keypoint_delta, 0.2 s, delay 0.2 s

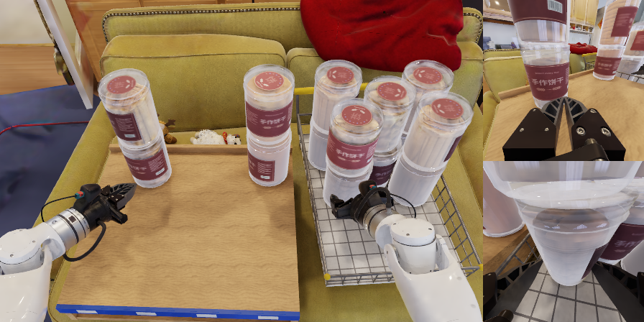R 244 854 605, -19 52 83, 97 0 22, 82. L -315 790 602, 57 26 78, 81 0 -59, 0. Camera 966, -3 76 65, 100 4 0

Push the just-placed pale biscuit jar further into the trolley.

R488497530504499501495500499 L452510542463513523459513517
